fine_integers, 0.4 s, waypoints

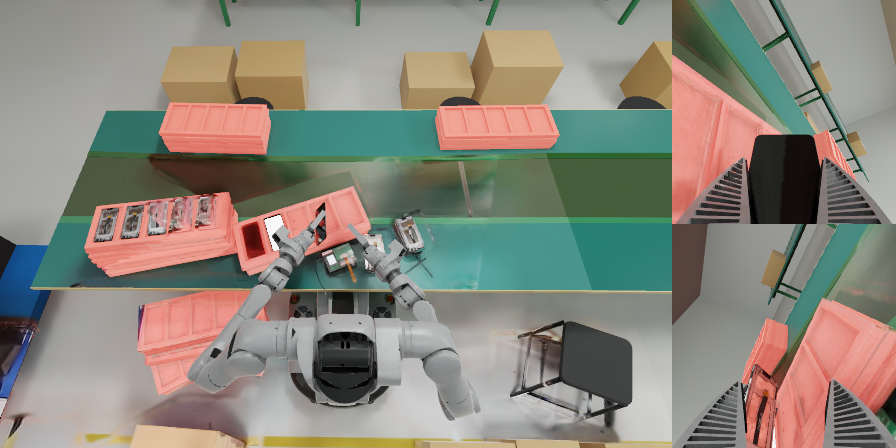R 481 -50 189, 83 52 -22, 3 -43 -90, 85. L 544 99 183, 86 -41 -30, 6 -51 86, 73. Camera -193 6 1461, 49 1 -87, 1 -100 -1
48135,-4965,18947,-18128,5888,-9802,8456,54388,9884,18282,19106,6738,10542,7333

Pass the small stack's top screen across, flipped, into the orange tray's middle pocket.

45264,-9549,17385,-21931,3498,-11859,8603,56739,13350,17688,23125,5746,13054,6748
